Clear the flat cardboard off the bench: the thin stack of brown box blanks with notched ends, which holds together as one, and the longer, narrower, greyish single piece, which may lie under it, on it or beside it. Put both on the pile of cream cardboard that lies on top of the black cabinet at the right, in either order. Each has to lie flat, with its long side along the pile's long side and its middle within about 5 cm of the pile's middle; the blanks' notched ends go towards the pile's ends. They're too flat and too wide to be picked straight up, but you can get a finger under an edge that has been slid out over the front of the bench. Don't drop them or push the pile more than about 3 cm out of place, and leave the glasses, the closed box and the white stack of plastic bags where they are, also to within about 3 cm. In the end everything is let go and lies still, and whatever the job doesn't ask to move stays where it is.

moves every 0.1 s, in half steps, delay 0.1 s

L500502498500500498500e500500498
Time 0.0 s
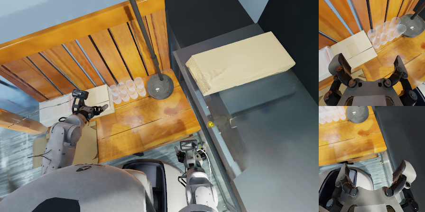C568 R511712284491557581600502510127e528643161 L394706340515560578598501480126e376665211

L496510490496496494500e500498492
L491520478495492486500e501496482
L488530465491488480500e501494472
L480538453487484473500e504492464
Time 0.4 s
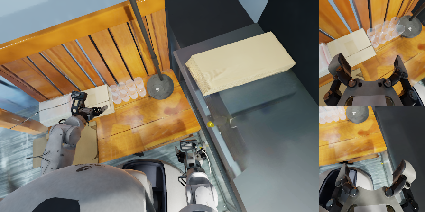C568 R511712284491557581600502510127e528643161 L393708336518561577598491484126e377664209

L475542445487478469500e504488458
L465546436486474465500e504486452
L461550428484470461500e504482448
L452548422484464461500e505478444
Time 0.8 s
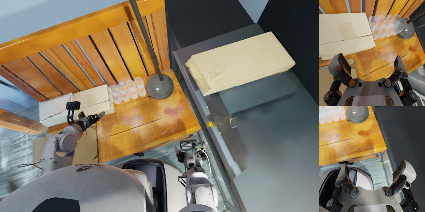C568 R511712284491557581600502510127e528643161 L388716325521563575594465503126e377661200

L446548413482462461500e505474440
L438546407482458461500e507470440
L428542405484454461500e507468440
L423540398484452463500e507464440
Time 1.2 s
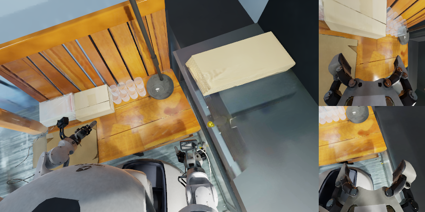C568 R511712284491557581600502510127e528643161 L375725306518565574570439537126e378655187

L417536392484452467500e507460442
L415530390483450469500e507458444
L415524390483450471500e507456446
L417518390485452473500e508456450
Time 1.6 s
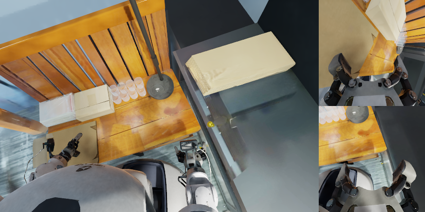C568 R511712284491557581600502510127e528643161 L361729288509569572540431561126e379648178

L417512392489452477500e508456454
L421508394489454481500e508456458
L429506401489460483500e506458464
L436500413491464488500e505464470
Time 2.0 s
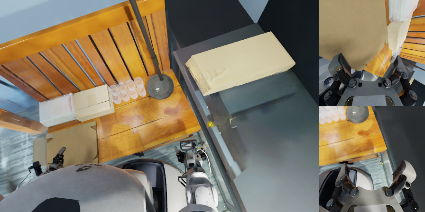C568 R511712284491557581600502510127e528643161 L346730268498573568507432573126e381640170

L446498423492470490500e505468476
L459496436494476492500e505472480
L468496452496482494500e505480486
L481498469498490498500e504488492
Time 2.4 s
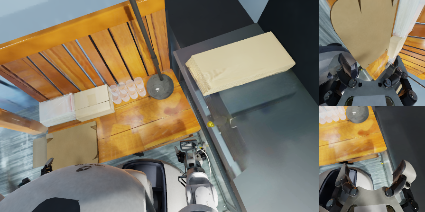C568 R511712284491557581600502510127e528643161 L337729256491576565489434575126e381635166

L493500486e502494496
L498502494
hold
hold
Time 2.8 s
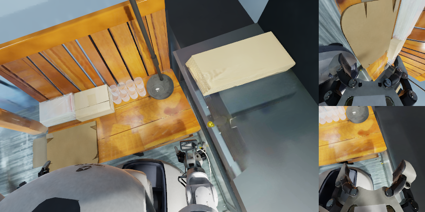C568 R511712284491557581600502510127e528643161 L336729255489576564488435575126e381635166

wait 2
L500530500
L500560500
L502576502
L502550502
L502550502
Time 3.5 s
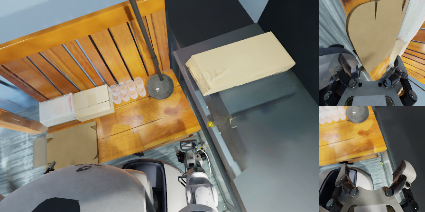C568 R511712284491557581600502510127e528643161 L336741254489576564488435575126e380640170

L500562502
L502576502
L502552502
L502548502
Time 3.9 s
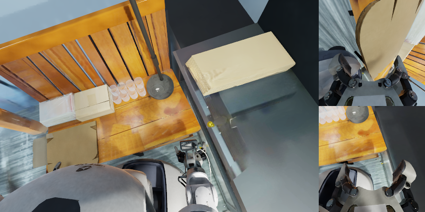C568 R511712284491557581600502510127e528643161 L336752254489576564488435575126e378646176

L500556502
L502548500
L502528498
L500518494
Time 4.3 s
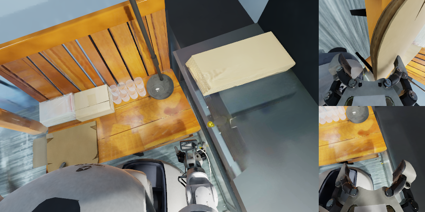C568 R511712284491557581600502510127e528643161 L336760254489575565488434575127e377650180

L503520488
L508518464
L513514441494498498500
L518514425492498498500
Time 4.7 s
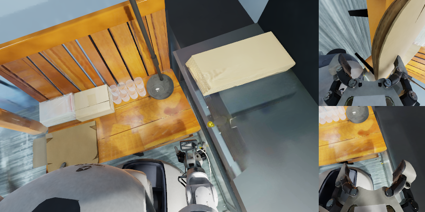C568 R511712284491557581600502510127e528643161 L336761252489574567489432573127e377650180

L517514427492500498500
L500500500500500500500
L500500500
L494500534
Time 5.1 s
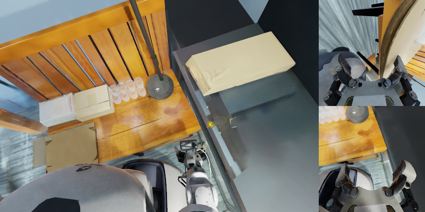C568 R511712284491557581600502510127e528643161 L337761246489574566489433573127e378648179

L497498530
L499498514
hold
hold
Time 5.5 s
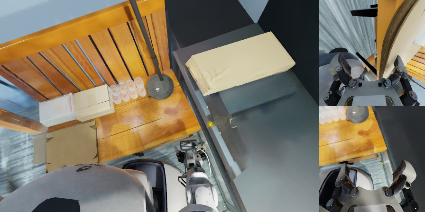C568 R511712284491557581600502510127e528643161 L336761250488574567488432573127e378649179

L502480506514498503473
L504462508528494505473
L504458498530492503460
L502462494528492503471
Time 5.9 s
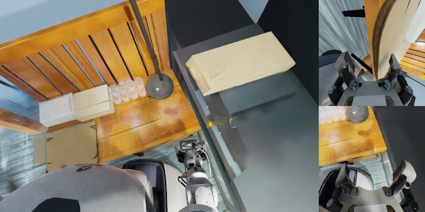C568 R511712284491557581600502510127e528643161 L337754252485562577489421561092e380649179

L498472498528494505460
L500484500524496505468
L500490504522498505460
L500492506524498503468
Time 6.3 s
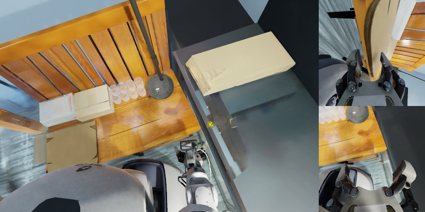C568 R511712284491557581600502510127e528643161 L337749253481543588491410542034e382651181

L498498502512498501460
L496500500502500500474
L498496496500500502479
L500494492500500500479
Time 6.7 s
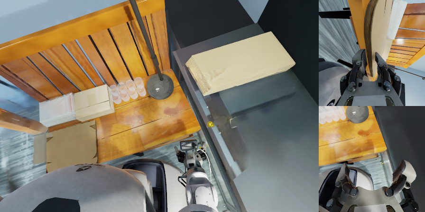C568 R511712284491557581600502510127e528643161 L337748253480540589491408539023e382652182

L503494478500500500479
L505494470
L507498468e518496493
L505500478e518500499
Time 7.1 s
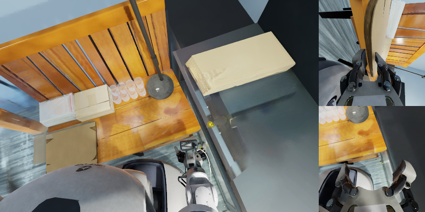C568 R511712284491557581600502510127e528643161 L338747249481540590492408539022e382651181

L501502482
L501504482
L503506480
L503506480
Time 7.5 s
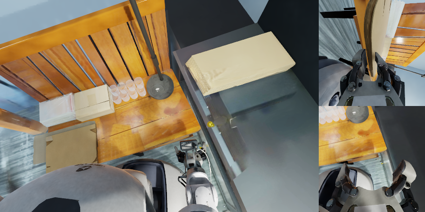C568 R511712284491557581600502510127e528643161 L338747246480539590492408538022e384651181

L503506480
L503506486498500500514
L502506490498500500510
L500504494498500500538e512506505
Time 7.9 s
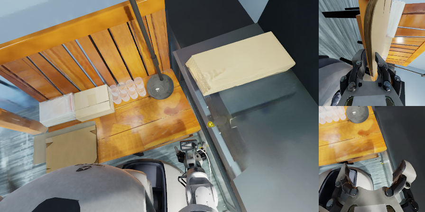C568 R511712284491557581600502510127e528643161 L339748244480540589491408539031e384652181

L498498498500500500530e514504505
L496496500502498500519
hold
hold
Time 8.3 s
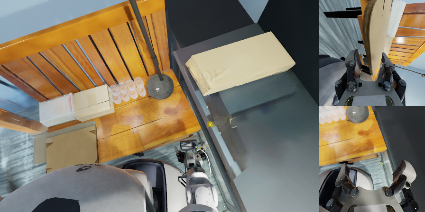C568 R511712284491557581600502510127e528643161 L339748244481540590491408539060e384652182

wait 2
L498504508498510494500
L493508516497522486500
L485506521497528484500
L487508521497530484500
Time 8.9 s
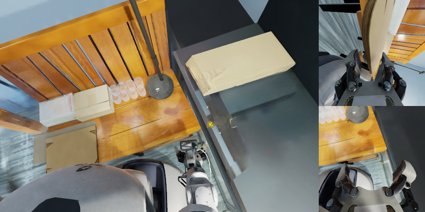C568 R511712284491557581600502510127e528643161 L338749247498542591489410542060e376653186

L489510520497530486500
L487510521495528486500
L491494514502516492475
L494478506510504500475
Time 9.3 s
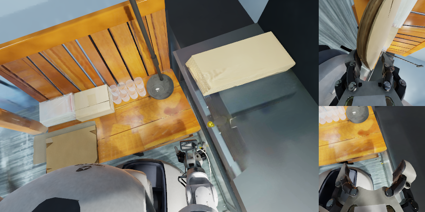C568 R511712284491557581600502510127e528643161 L336748250515542590489411544052e367654191

L500474496512500503460
L500470498514500505471
L498474502512500505473
L498480500510498502477
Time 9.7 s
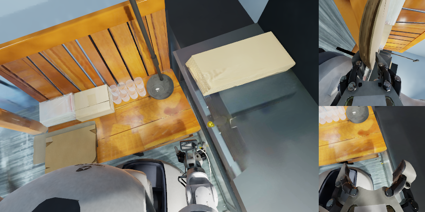C568 R511712284491557581600502510127e528643161 L336743250515534593491407535023e367654191

L498474500508498502479
L498470500508498502480
L506436502514500503481e534486460
L514408507520500505483
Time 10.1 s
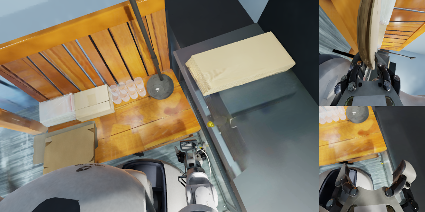C568 R511712284491557581600502510127e528643161 L337735252514526595492404528016e371653187

L522396511524500507485
L525392519524502507485
L535398528522502507485
L539400532522502507490
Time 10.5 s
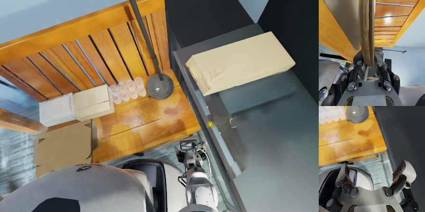C568 R511712284491557581600502510127e528643161 L342716255513512598496401513016e381648178

L544404536524502507490
L546404538522502505490
L548406538522502505490
L548406538522504507490
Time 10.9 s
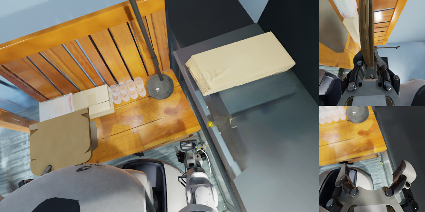C568 R511712284491557581600502510127e528643161 L352695263514496599501400496016e392643173

L548406538522504507490
L550406540522502505490
L531442525514502503490
L512476509e500492494
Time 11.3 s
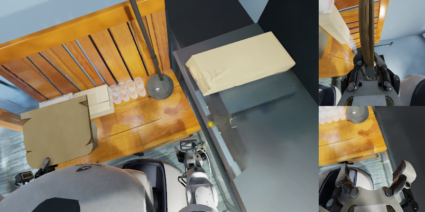C568 R511712284491557581600502510127e528643161 L360682268516486598503401485016e398641171

L500494500
L500496502
L500496502
L500496502
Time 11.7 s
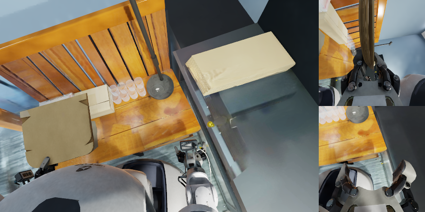C568 R511712284491557581600502510127e528643161 L360681268516486598503401485016e398640171

L500496502
L500496502
L500496502
L500496502
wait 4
L502500504e500500500
L505500516500500498490e498502502
L512502533500502496490e492508506
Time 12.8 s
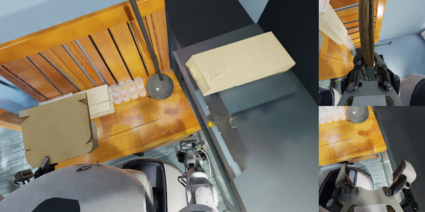C568 R511712284491557581600502510127e528643161 L360681270516486598502401485016e397641171

L522502551500502492490e486512509
L529502565500504490490e479516511
L541502576502506490490e475520515
L548500586502506490490e471524519
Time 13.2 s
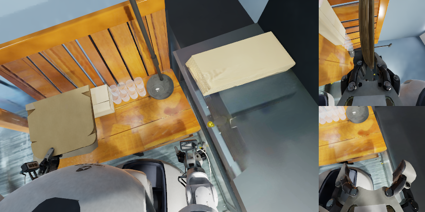C568 R511712284491557581600502510127e528643161 L365682284516485598496401485016e393644173

L558498591500506490490e471524521
L566494593500506492490e469524523
L572490591500506494490e465524526
L578486588500506498490e465524528
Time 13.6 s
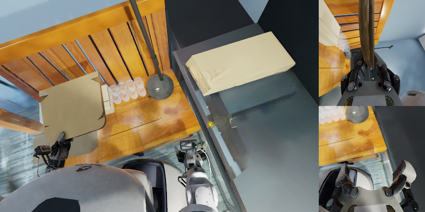C568 R511712284491557581600502510127e528643161 L377682302517485597491401486016e386649178

L584482580500506500490e465522530
L587476572502506502490e463522530
L585472562504504504490e462520532
L582468552504502506490e464518532
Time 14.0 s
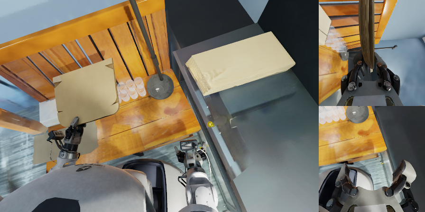C568 R511712284491557581600502510127e528643161 L390679315518486597493401487016e380652183

L580464542504502508490e467516530
L575460532508502508490e469514531
L567460523510500508490e471512531
L557464515508500508490e473510529
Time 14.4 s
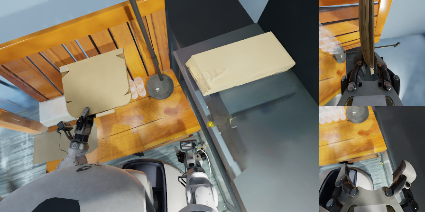C568 R511712284491557581600502510127e528643161 L405672322518483597500401483016e373655189

L552464508508500508490e475508525
L542466504510498506490e479506523
L534470502508498504490e483506519
L524478499506500504490e487504513
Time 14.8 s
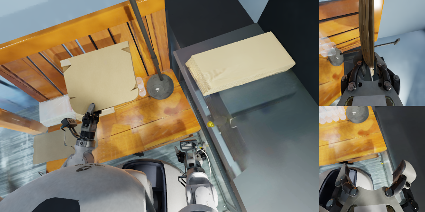C568 R511712284491557581600502510127e528643161 L411667322516480597504402479016e369656193

L516484499e494502508
L506492500e498502504
L502494502
L502496502
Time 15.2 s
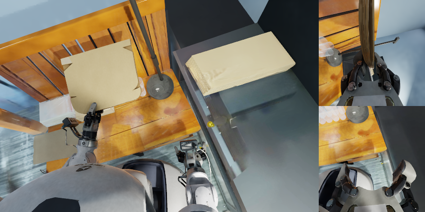C568 R511712284491557581600502510127e528643161 L413665322517478596505403477016e368656194

L502496502
hold
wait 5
R494500502500500504500e500502502
R475498511501500512500e498510506
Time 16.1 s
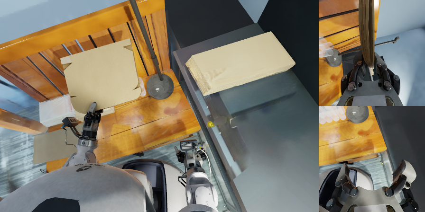C568 R511712285491557581600503509127e528644162 L413665322517478596505403477016e368656194

R451494522505500524500e493520512
R426490531508500536500e491530520
R408482540510500547500e489538526
R394470547511498555500e486544533
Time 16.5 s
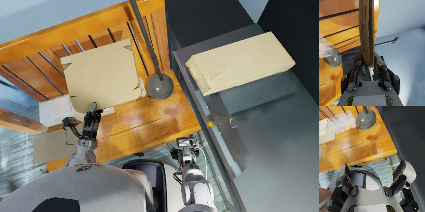C568 R494708291475547585594532510127e527650166 L413665322517478596505403477016e368656194

R385454553513498563500e484548539
R383442557513498567500e484550545
R385430557513498569500e484552551
R389420555513498569500e483550555
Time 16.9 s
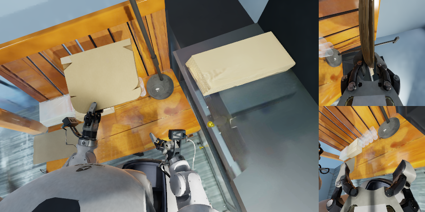C568 R474698301459526587573567515127e524658174 L413665322517478596505403477016e368656194

R398416551511498569500e483546559
R408416548509496566500e483544561
R420420542507496562500e485538561
R434426537505496556500e487534559
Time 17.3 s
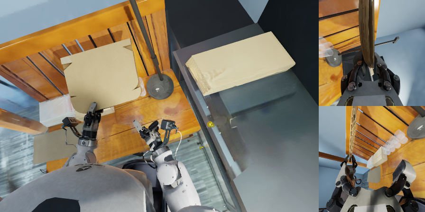C568 R455679312452495588528594520127e521667186 L413665322517478596505403477016e368656194

R442436531504494550500e487528555
R453448528500496542500e488522549
R463460522499496532500e490516540
R473470515501496524500e495512530
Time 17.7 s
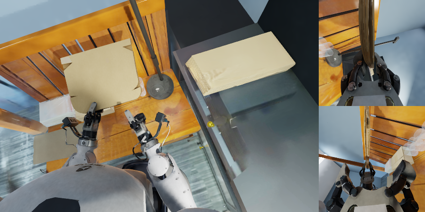C568 R447669317453482586500598521127e519671195 L413665322517478596505403477016e368656194

R486482507501498514500e497506518
R492494504e498502508
R496498500
hold
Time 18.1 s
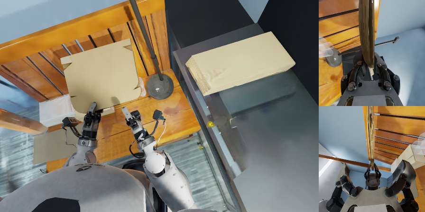C568 R445668317453479586496598521127e518673197 L413665322517478596505403477016e368656194

hold
hold
R489496520500500500472
R480492537498500500472
R478490539500500500481
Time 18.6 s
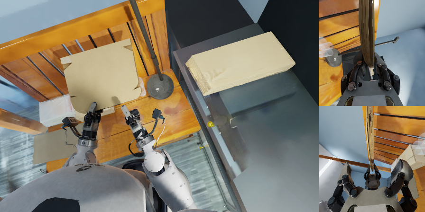C568 R443667322453480586496598521101e516674200 L413665322517478596505403477016e368656194

R483490531502500500468
R485496525500500500471
R487496521500500500481
R489496518
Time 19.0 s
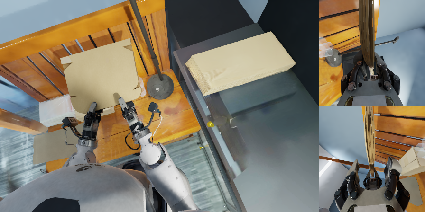C568 R441666326454479586496598521072e513675205 L413665322517478596505403477016e368656194

R491496514
R494498510
R494498510500500500472
R494498510500500500472
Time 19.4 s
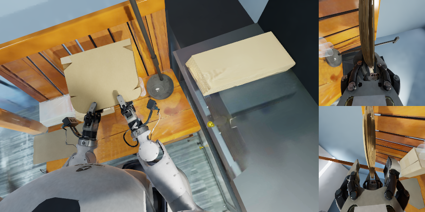C568 R439665329454479586496598521055e511675207 L413665322517478596505403477016e368656194

R494498510500500500481
R496500508
R496500504500498500460
R498500502500498500460
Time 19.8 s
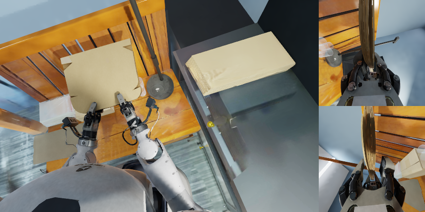C568 R439665330453479586495598521032e511676208 L413665322517478596505403477016e368656194

R500500502500500500469
R500502502498500500485
R500502500498500500485
R500502500500500500485
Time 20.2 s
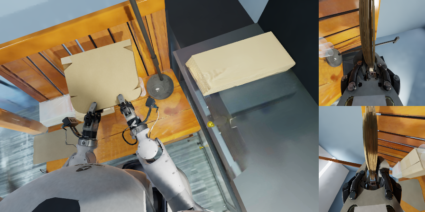C568 R438665330453479586495598521016e511676208 L413665322517478596506403477016e368656194

hold
hold
hold
hold
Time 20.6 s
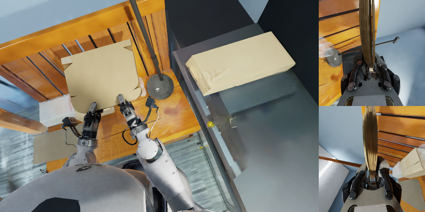C568 R438665330453479586495598521016e511676208 L413665322517478596506403477018e368656194

R500500500 L500500498500500500531
R500498500 L498500496500500500531
L485506475500500500540
R500492500 L470514455498500502534
R521482481 L459510444494496502540
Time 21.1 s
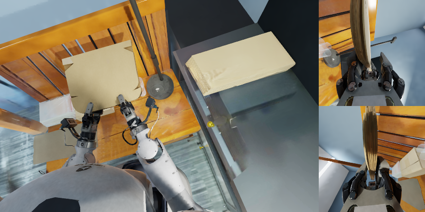C568 R438665330453480586496598520016e512675207 L411664318517476596504403475064e366653191

R540474462500498502490 L453500444492492500531
R552472452 L453494442490492500517
R538478466502500504490 L468498458492496502505
R538476466500498504490 L464502460492494500517
